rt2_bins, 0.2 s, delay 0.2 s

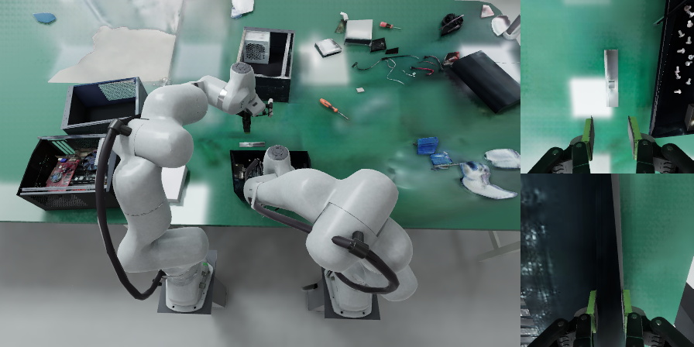R 300 -10 54, -1 2 -100, -100 -6 1, 29. L 593 104 137, 1 -2 -100, -100 -5 0, 43. Camera -197 12 1211, 46 2 -89, 3 -100 -1

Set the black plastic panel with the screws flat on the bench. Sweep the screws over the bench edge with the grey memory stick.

0 128 128 122 128 129 128 253 128 128 128 128 128 128 131
